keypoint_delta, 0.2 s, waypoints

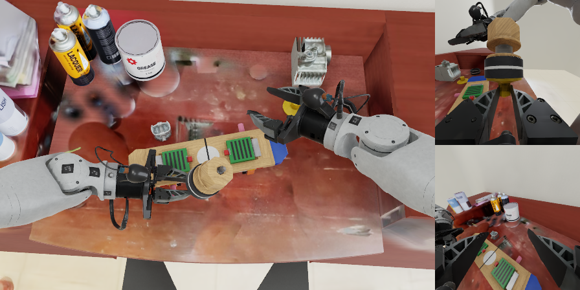R 93 740 400, -77 34 54, 62 21 75, 81. L -49 825 241, 98 21 0, 0 -1 -100, 22. Camera 972, 0 93 38, 100 0 0

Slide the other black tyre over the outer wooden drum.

R535549529530528562581534514 L500500500500500522500500478
